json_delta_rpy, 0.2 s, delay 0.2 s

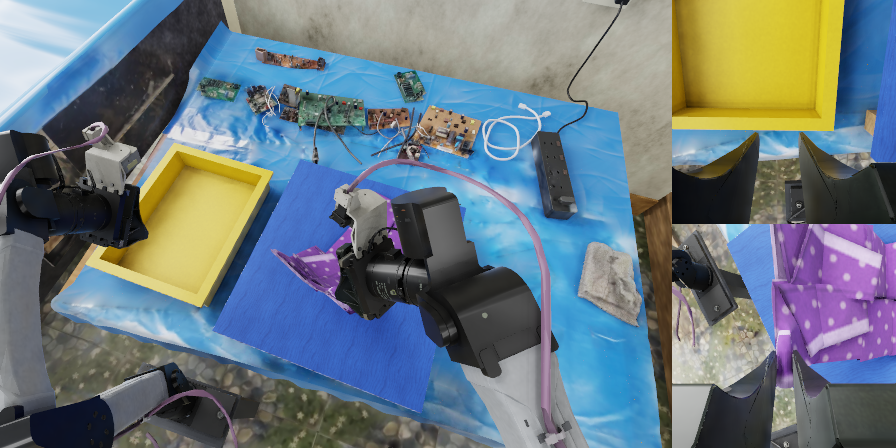R 222 2 313, 15 72 -67, 83 -46 -32, 12. L 240 388 261, 56 -3 -83, -3 -100 1, 29. Camera 67 -34 814, 45 14 -88, 29 -96 0

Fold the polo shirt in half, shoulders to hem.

{"right": {"position": {"x": -17.3, "y": 15.0, "z": -14.7}, "rotation": {"roll": -0.7, "pitch": -2.1, "yaw": -1.6}, "grip": 0.00}}
